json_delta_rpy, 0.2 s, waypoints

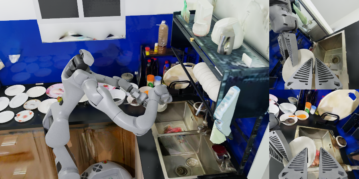R 582 -32 284, 40 53 -75, 92 -28 29, 41. L 499 -27 238, 49 -80 -35, -72 -14 -68, 6. Camera -217 -1385 1468, 31 77 -56, 93 -37 0

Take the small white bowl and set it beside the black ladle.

{"right": {"position": {"x": 3.0, "y": 2.6, "z": -2.1}, "rotation": {"roll": 0.4, "pitch": -0.6, "yaw": 0.3}, "grip": 0.32}, "left": {"position": {"x": 0.4, "y": 0.5, "z": 0.5}, "rotation": {"roll": -0.1, "pitch": 0.1, "yaw": -0.1}, "grip": 0.00}}
